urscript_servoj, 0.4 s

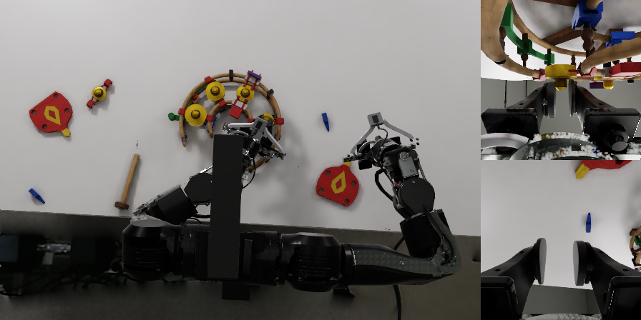R joints 7 67 -22 100 66 3 -53, 288 -307 150, 45 11 -88, -26 97 -1, 30. L joints -16 -8 58 86 -15 28 27, 338 -58 87, 80 -34 -50, 40 92 2, 16. Camera 10 -17 1560, 15 1 -99, 7 -100 0
servoj([0.1213, 1.1651, -0.3908, 1.7525, 1.1576, 0.0472, -0.9313]) # right
rq_move(162) # right
servoj([-0.2723, -0.1418, 1.0123, 1.5061, -0.2685, 0.4901, 0.4696]) # left
rq_move(206) # left

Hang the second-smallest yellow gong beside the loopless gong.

rq_move(159) # right
servoj([-0.2712, -0.1275, 1.0034, 1.4927, -0.2633, 0.5103, 0.4683]) # left
rq_move(255) # left
